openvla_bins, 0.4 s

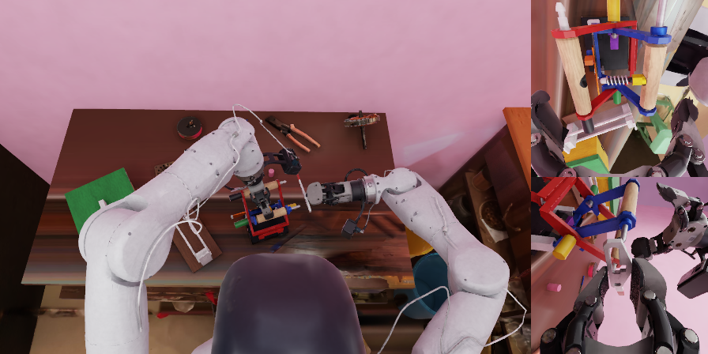R 121 56 1004, -99 14 7, -12 -36 -93, 24. L -9 56 979, 21 51 83, 32 77 -55, 119. Camera 1111, 1 -45 -90

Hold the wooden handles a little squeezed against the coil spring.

124 127 124 127 96 133 0 127 128 128 128 128 128 255
